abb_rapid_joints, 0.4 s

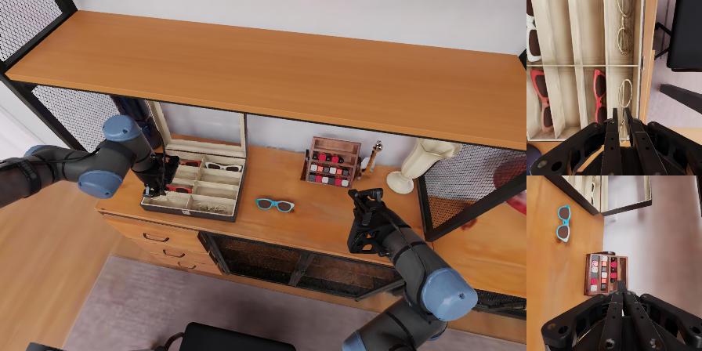R joints -50 -98 -132 24 77 -74, 574 -246 265, 81 39 -44, 47 3 88, 0. L joints -91 -109 -105 -56 90 86, 561 340 99, 0 0 -100, -100 -5 0, 13. Camera 217 -73 855, 52 10 -85, 19 -98 0
T_ROB_R: MoveAbsJ [-50.0,-98.4,-132.4,23.8,76.9,-74.0], vmax, fine, tool0;
T_ROB_R: g_MoveTo 0.4;
T_ROB_L: MoveAbsJ [-90.7,-108.5,-104.8,-56.5,90.2,85.7], vmax, fine, tool0;
T_ROB_L: g_MoveTo 13.0;

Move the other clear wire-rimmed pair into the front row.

T_ROB_R: g_MoveTo 0.2;
T_ROB_L: MoveAbsJ [-90.7,-108.5,-106.1,-55.2,90.1,85.6], vmax, fine, tool0;
T_ROB_L: g_MoveTo 0.0;
